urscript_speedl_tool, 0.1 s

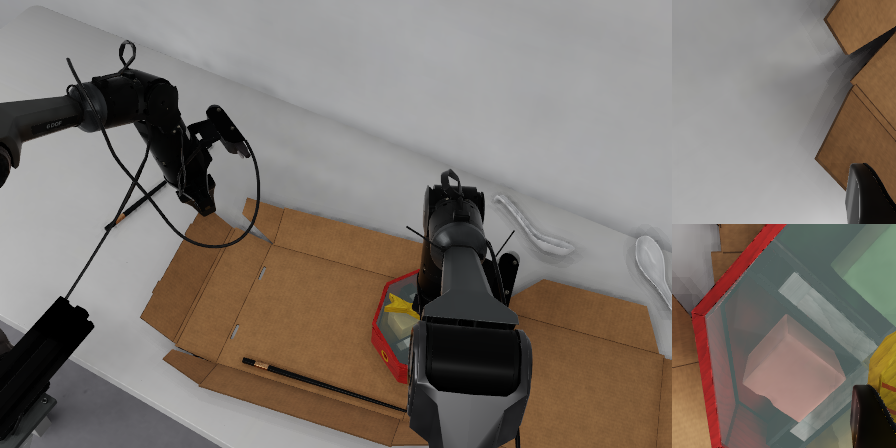R 133 902 538, 0 100 0, -32 0 -95, 24. L -192 884 716, 20 98 2, 47 -8 -88, 18. Camera 984, 0 79 61, 100 0 0

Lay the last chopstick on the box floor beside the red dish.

speedl(in_tool([0.000, 0.000, 0.000, 0.00, 0.00, 0.00]), a=5) # right
rq_move(230) # right
speedl(in_tool([-0.011, -0.075, -0.005, 0.11, -0.06, -0.18]), a=5) # left
rq_move(208) # left
